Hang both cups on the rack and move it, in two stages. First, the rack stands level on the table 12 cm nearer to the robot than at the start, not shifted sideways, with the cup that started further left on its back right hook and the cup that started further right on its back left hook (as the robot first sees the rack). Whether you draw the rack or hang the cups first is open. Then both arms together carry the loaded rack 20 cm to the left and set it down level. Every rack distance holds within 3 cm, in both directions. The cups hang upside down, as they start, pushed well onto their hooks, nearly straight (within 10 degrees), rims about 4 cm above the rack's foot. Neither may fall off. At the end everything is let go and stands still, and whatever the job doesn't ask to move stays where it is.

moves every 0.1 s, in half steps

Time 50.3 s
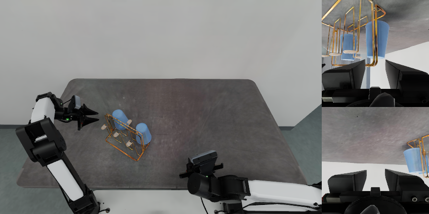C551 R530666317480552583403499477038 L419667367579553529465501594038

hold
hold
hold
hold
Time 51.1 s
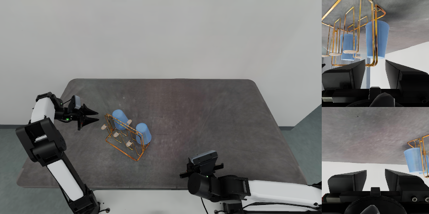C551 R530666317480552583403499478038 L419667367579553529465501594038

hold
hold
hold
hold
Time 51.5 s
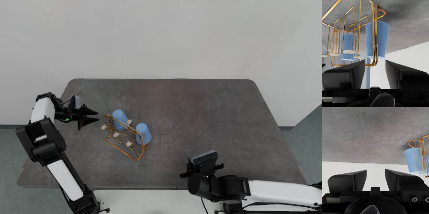C551 R530666317480552583403499478038 L419667367579553529465501594038

done
